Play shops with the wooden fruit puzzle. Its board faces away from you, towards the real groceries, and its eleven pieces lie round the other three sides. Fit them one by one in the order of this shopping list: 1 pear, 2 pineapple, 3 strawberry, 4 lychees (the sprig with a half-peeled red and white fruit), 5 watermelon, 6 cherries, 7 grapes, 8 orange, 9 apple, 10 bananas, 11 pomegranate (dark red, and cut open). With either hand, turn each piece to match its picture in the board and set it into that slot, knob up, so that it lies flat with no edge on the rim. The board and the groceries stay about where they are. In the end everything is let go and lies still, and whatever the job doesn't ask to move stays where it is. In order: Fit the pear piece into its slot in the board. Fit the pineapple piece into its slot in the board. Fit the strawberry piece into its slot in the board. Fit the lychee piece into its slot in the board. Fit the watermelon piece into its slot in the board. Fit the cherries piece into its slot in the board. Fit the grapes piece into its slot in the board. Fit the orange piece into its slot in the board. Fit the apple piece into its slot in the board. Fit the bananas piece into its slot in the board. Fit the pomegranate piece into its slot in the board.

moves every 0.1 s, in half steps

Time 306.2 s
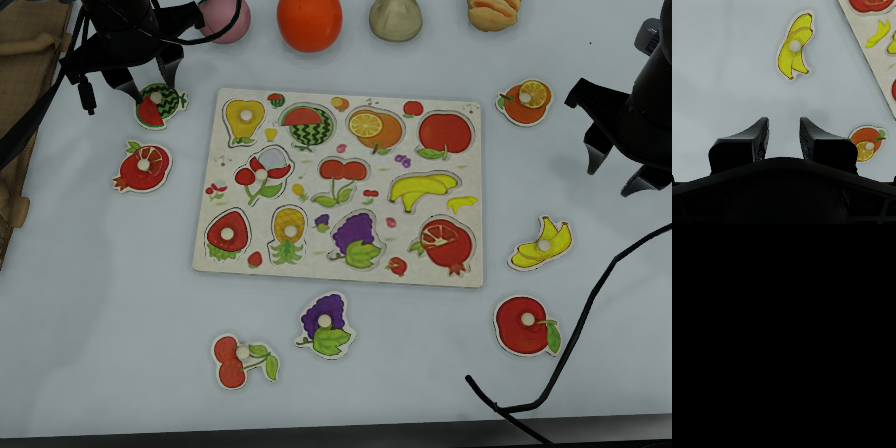C567 R562656325500600501425499566030 L445667361501600501413502451030

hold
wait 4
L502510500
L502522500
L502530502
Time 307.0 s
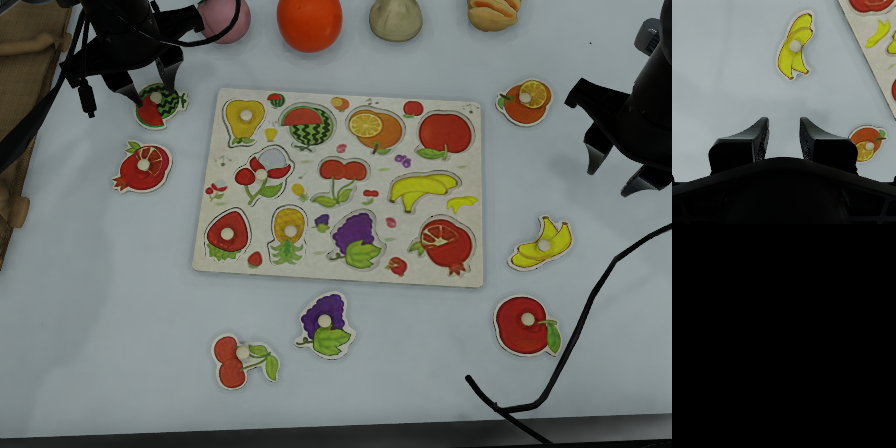C567 R562656325500600501425499566030 L445669360501600499413501451030

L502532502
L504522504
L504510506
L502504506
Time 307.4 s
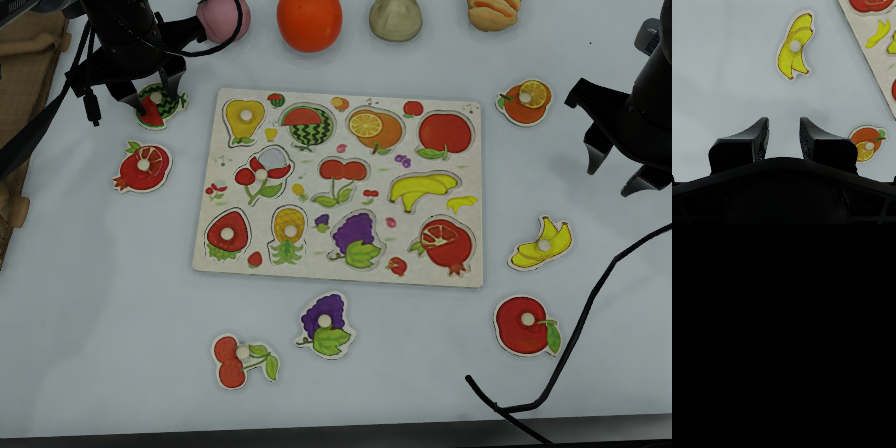C567 R562656325500600501425499566030 L445672360501600499413500451030

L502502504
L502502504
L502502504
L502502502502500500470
